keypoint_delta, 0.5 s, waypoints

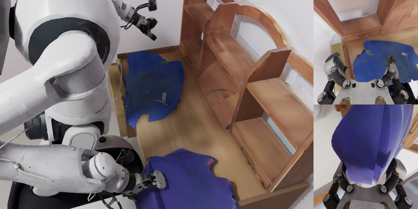R -18 796 378, 60 78 17, 75 -62 21, 120. L -3 623 1124, 81 59 1, 2 -1 -100, 120. Camera 833, 0 71 70, 100 0 0

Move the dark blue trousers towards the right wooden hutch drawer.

R430517475566482517516432504
